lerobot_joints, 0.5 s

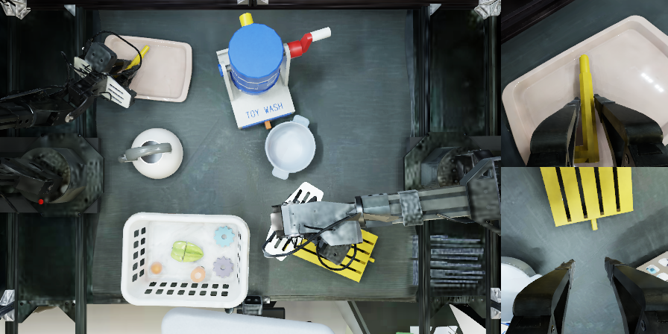R joints 8 14 3 9 78 -140, -95 -76 122, -14 -12 -98, -84 55 6, 30. L joints 61 2 71 9 -34 -2, 268 300 20, 62 -45 -64, -60 -80 -1, 13. Camera 8 16 870, 1 -1 -100, 0 -100 1
{"right_j1.pos": 8.1, "right_j2.pos": 14.1, "right_j3.pos": 2.8, "right_j4.pos": 9.5, "right_j5.pos": 77.6, "right_j6.pos": -140.0, "right_grip.pos": 50, "left_j1.pos": 61.0, "left_j2.pos": 1.6, "left_j3.pos": 71.4, "left_j4.pos": 9.1, "left_j5.pos": -33.6, "left_j6.pos": -2.1, "left_grip.pos": 23}

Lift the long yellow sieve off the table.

{"right_j1.pos": 13.5, "right_j2.pos": 19.8, "right_j3.pos": 4.3, "right_j4.pos": 6.0, "right_j5.pos": 71.7, "right_j6.pos": -144.2, "right_grip.pos": 49, "left_j1.pos": 61.3, "left_j2.pos": 1.7, "left_j3.pos": 71.9, "left_j4.pos": 9.1, "left_j5.pos": -34.0, "left_j6.pos": -2.1, "left_grip.pos": 0}
